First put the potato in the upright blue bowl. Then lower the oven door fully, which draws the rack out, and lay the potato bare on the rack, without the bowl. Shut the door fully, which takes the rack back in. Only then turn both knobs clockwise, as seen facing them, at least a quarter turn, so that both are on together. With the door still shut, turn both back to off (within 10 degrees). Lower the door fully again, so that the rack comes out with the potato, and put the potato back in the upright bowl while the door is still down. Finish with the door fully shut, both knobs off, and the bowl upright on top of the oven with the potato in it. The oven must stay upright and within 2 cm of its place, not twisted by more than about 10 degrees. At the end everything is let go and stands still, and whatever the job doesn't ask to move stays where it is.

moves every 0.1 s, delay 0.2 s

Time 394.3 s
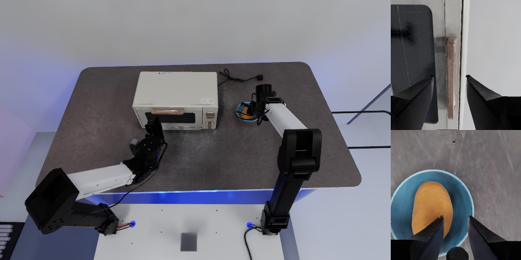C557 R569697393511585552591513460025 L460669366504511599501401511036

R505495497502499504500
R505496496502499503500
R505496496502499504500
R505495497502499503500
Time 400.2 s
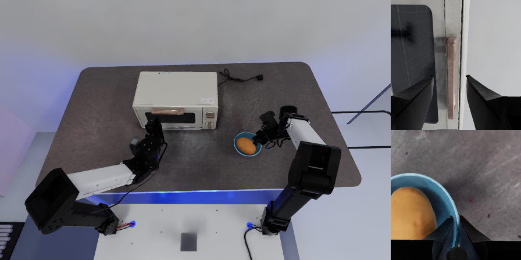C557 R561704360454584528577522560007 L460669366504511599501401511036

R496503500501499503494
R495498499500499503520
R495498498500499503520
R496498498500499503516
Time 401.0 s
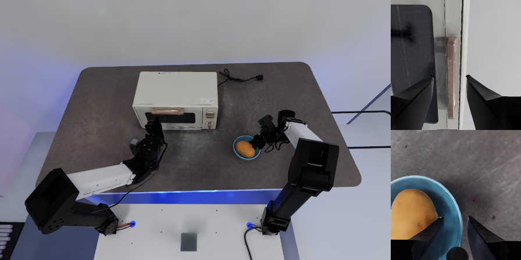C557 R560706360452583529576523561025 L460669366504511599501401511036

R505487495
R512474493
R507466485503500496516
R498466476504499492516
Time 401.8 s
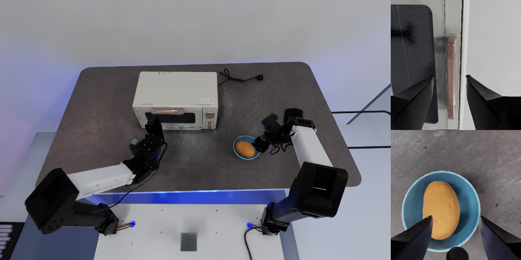C557 R559693351459585532576512564066 L460669366504511599501401511036

R497496495503502495500
R497497496502502496500
R497498496502501496500
R497498497503501496500
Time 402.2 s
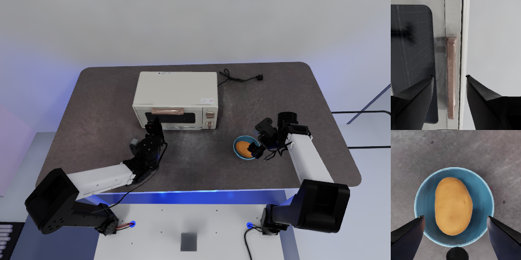C557 R557692348464586535577506564069 L460669366504511599501401511036

R498497497503501496500
R499497498502502496500
R500498500501502497500
R501499501
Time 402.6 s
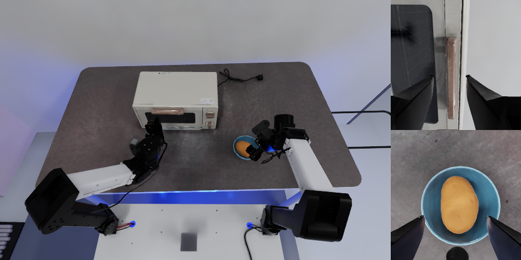C557 R555691346467587537576502564069 L460669366504511599501401511036

R502500502
R502499502
R502499502
R502499502
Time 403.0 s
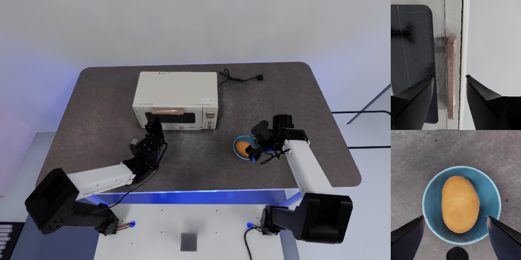C557 R555691345468587537577501564069 L460669366504511599501401511036

R501499502
R501499502
hold
hold
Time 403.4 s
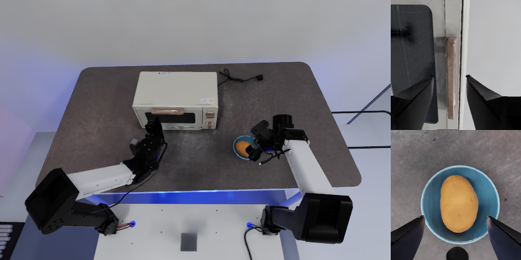C557 R555691346469587537577501563069 L460669366504511599501401511036

hold
L500501508
L500502517
L500502524
L500501526
L500501524
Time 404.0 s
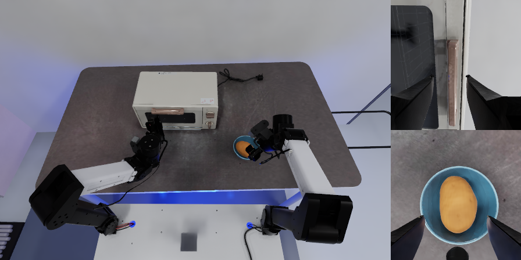C557 R555691346469587538577500563069 L460670371503512599501401512036

L500501521
L501500512500501500465
L501499504500501500465
L501499501500501500478
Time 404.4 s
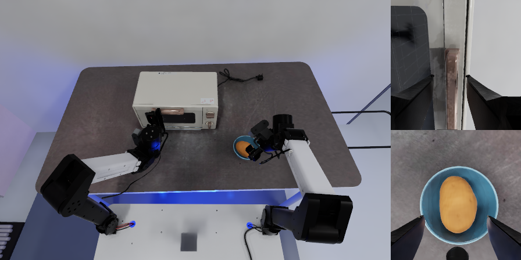C557 R555691346469587538577500563069 L460671379504512599501401511022

L500500501500500501487
L500500500500500501487
L500500500500500501487
L500505486
L499509472501500501490
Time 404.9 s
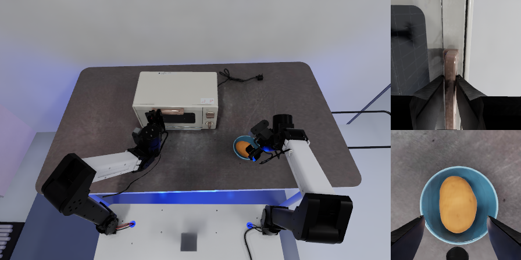C557 R555691346469587538577500563069 L460670379504511599500401511014

L498515463
L497519463501499501490
L497517473
L497521474
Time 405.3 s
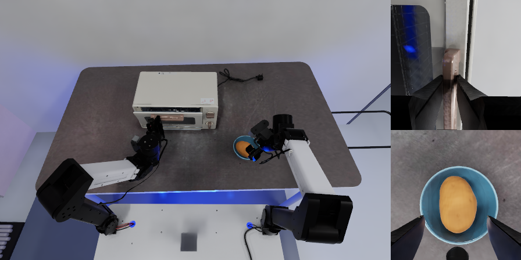C557 R555691346469587538577500563069 L459672370504509600500400509016

L498527471500500501490
L497525475
L498527478
L498531478
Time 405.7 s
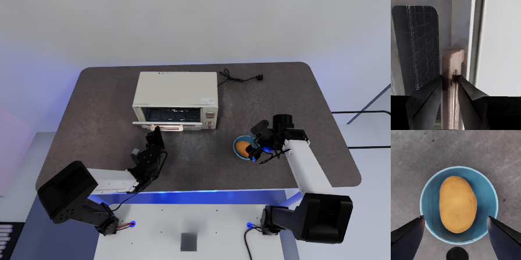C557 R555691346469587538577500563069 L459678359504505600499400505018

L498526483497500502514
L498518492497500502511
L498514497496500503509
L498508498
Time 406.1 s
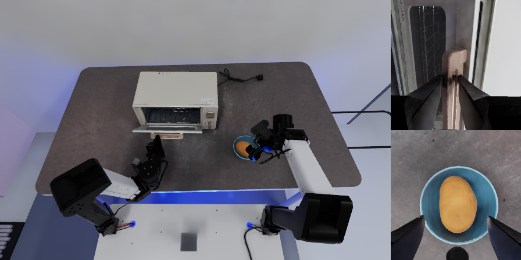C557 R555691346469587538577500563069 L459684354504504600499400505027

L498509498497500502500
L498509498
L498507492495500502500
L498506486492500502500
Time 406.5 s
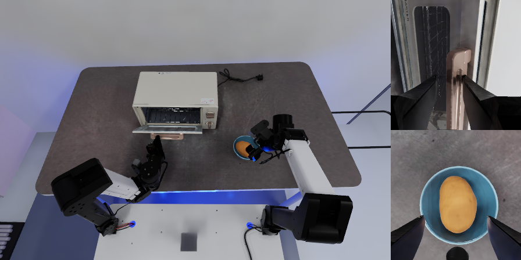C557 R555691346469587538577500563069 L459684354504505600499400505028

L498500485489499501500
L498492488490499499500
L499484496490499499491
L499481501489499500491
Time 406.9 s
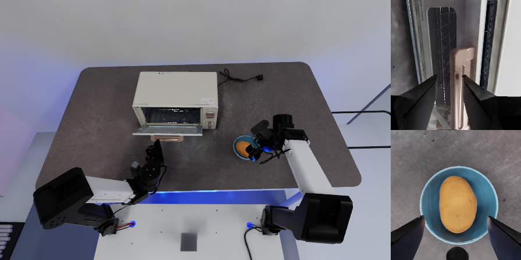C557 R555691346469587538577500563069 L459685349505518598502402518028

L500476504488499499485
L500475504486499499489
L500474510483499499489
L500473515481500500494
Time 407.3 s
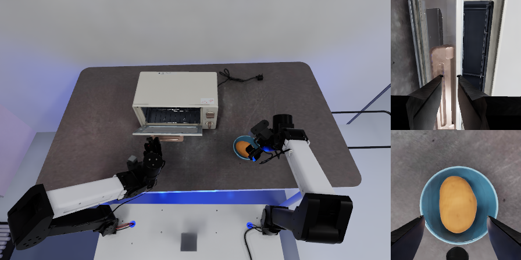C557 R555691346469587538577500563069 L459677350504533594503406533012

L500479524481500500492
L501486531482500500500
L502490528486500499500
L503496529486501499500
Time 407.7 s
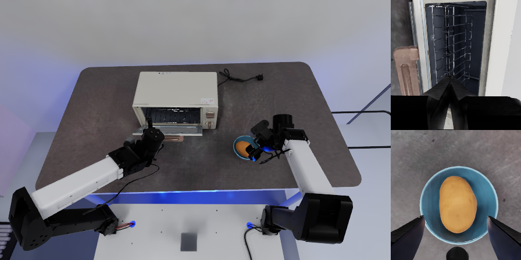C557 R555691346469587538577500563069 L459670359502556583503417556000

L503502533484501499500
L502502524489501499500
L502512504494501499500
L502521493496501499500
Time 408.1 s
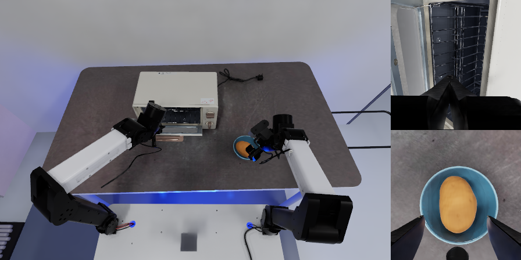C557 R555691346469587538577500563069 L459673369502573569503431572000

L502517496
L503511490
L504509481504499498500
L503505485504499498500
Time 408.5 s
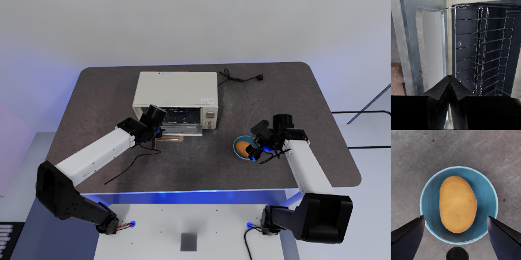C557 R555691346469587538577500563069 L458682365502577563505437577000

L502509486504499498500
L501515485505498498500
L501511488504499499500
L501513491504499499500
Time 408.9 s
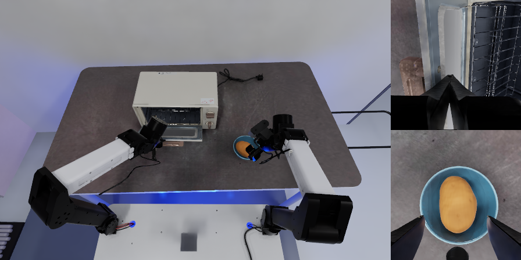C557 R555691346469587538577500563069 L458689356502577563505436577000

L502517492505498498500
L502513495505498498500
L503512497505499497500
L503514499505499497500
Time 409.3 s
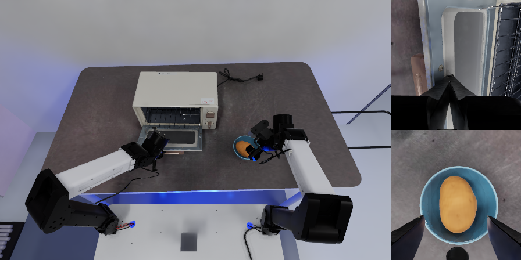C557 R555691346469587538577500563069 L458698350501578562505438578000

L503497499505499498500
L503475502505498498500
L503454502505498498500
L501448500504499499500
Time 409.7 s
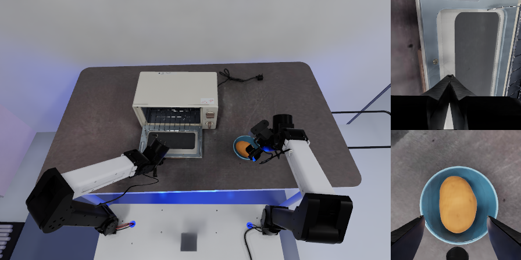C557 R555691346469587538577500563069 L458699348502577564505436577000

L500464500503499500500
L499484501
L500495502
L501493504504499498500
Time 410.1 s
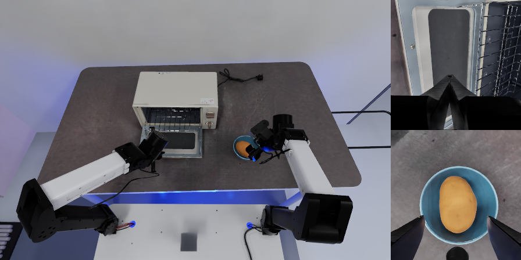C557 R555691346469587538577500563069 L458688347502577564505436577000

L502492505504499498500
L502492505504499498500
L502493505503499499500
L502495503
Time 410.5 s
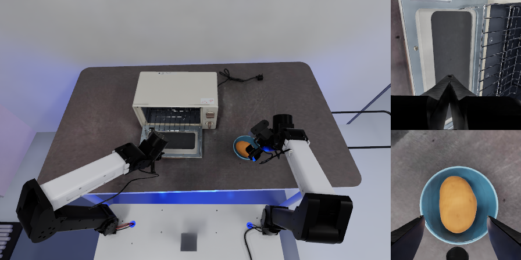C557 R555691346469587538577500563069 L458688347502576565504435576000

L501497502
hold
hold
hold
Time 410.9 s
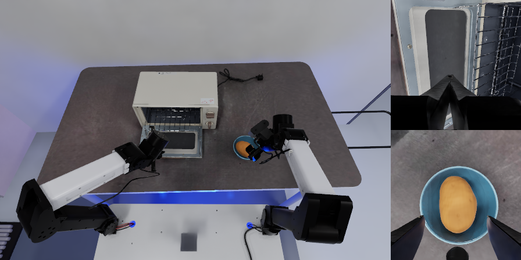C557 R555691346469587538577500563069 L458686348502575566503434575000

hold
L511501501501505499500
L522503501502510499500
L531504501502514498500
L533506501501515498500
L537506501502517498500
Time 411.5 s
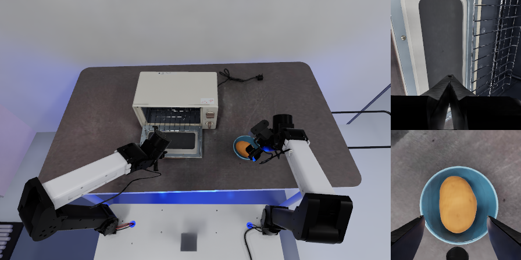C557 R555691346469587538577500563069 L464687348509573567509432573000

L541506501502519498500
L528503501502514498500
L529502501502514498500
L535503501502517498500
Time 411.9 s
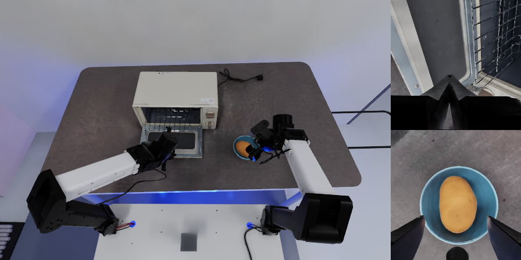C557 R555691346469587538577500563069 L476689349523572566520430569000

L534504500502516498500
L535502501502516497500
L539502501503518497500
L534503500502516498500
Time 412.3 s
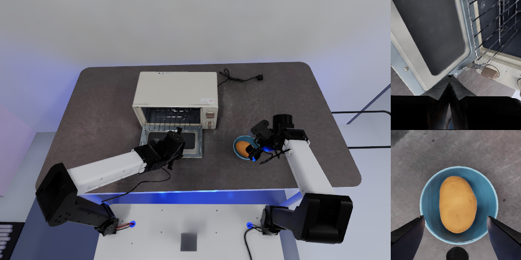C557 R555691346469587538577500563069 L487690350535569563530428563000

L535503500503517498500
L539503501503518497500
L534502500502516497500
L535502500503517498500
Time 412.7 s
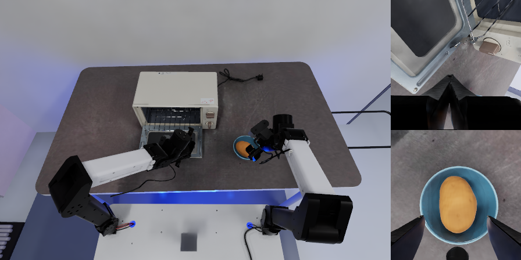C557 R555691346469587538577500563069 L499692351549567556539426554000

L538503500503518498500
L534503499503516498500
L534503498503517497500
L538503499503519497500
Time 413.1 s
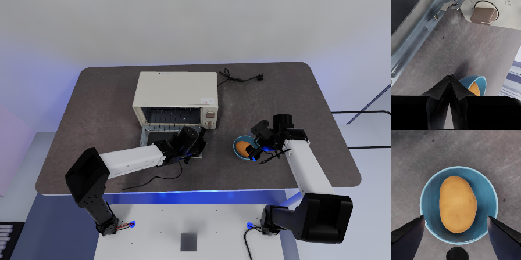C557 R555691346469587538577500563069 L511694351560564548547424544000

L533503499502517497500
L533503498503516498500
L534503499503516498500
L532504498503516498500
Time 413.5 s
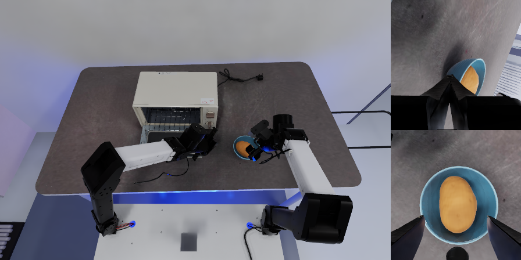C557 R555691346469587538577500563069 L523695352569561538552421533000

L520503497501511498500
L516503497501509499500
L517503498501509499500
L517504497501509499500
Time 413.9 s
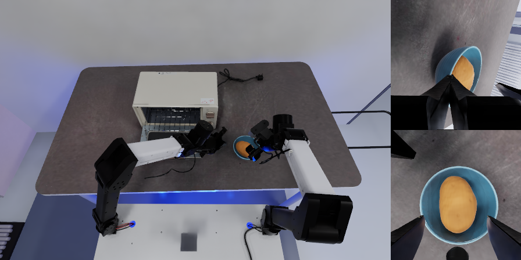C557 R555691346469587538577500563069 L531695353575559529554419524000

L514504496501508499500
L512504496501507499500
L510503497500507499500
L510503497500506500500
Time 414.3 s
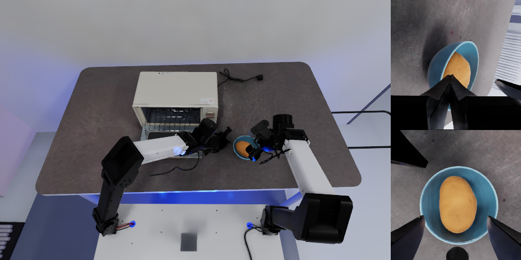C557 R555691346469587538577500563069 L536696353578558525555418519000

L510503498500506500500
L509504498501506500500
L506504497500504499500
L503503497
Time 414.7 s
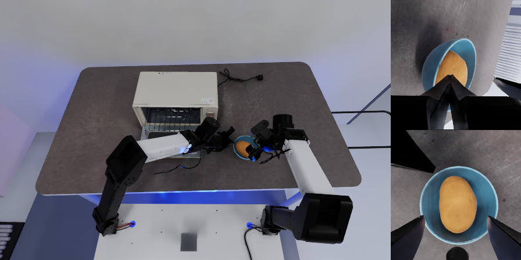C557 R555691346469587538577500563069 L539696353579557521555418516000

L503502497
L503502497
L502503497
L502502498
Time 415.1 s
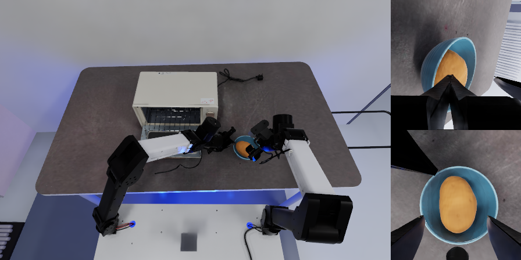C557 R555691346469587538577500563069 L540696353580557520555418515000

L501501498
hold
hold
hold
